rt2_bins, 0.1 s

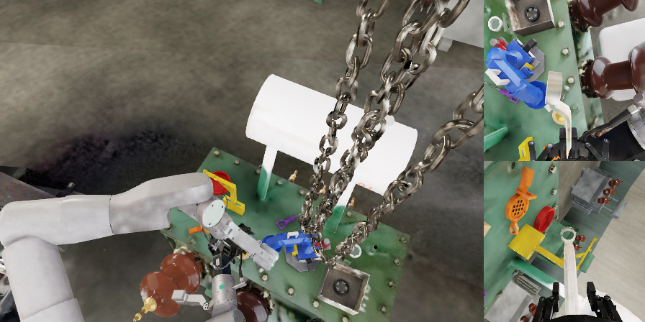R 408 191 178, 81 50 -32, -2 55 83, 37. L 390 109 232, 9 -34 -93, -97 17 -16, 6. Camera 149 0 1107, 47 22 -86, 43 -90 0

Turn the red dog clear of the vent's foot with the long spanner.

0 128 128 127 128 129 128 255 128 128 128 128 128 128 255
